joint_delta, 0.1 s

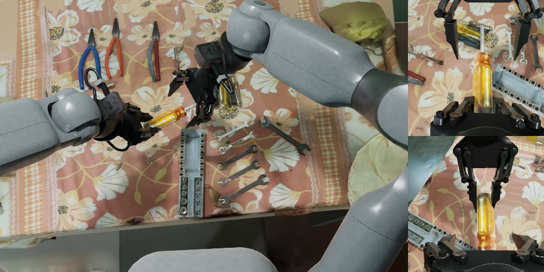R joints 60 63 -108 87 70 1 -61, 442 2 141, -24 49 -84, 90 43 -1, 89. L joints -78 -62 126 -117 -107 15 10, 418 60 117, 21 -45 -87, -90 -43 1, 28. Camera 112 -40 1167, 25 -1 -97, -5 -100 0

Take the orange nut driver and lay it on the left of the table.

R511493499492501500485501 L500500500500500500500472
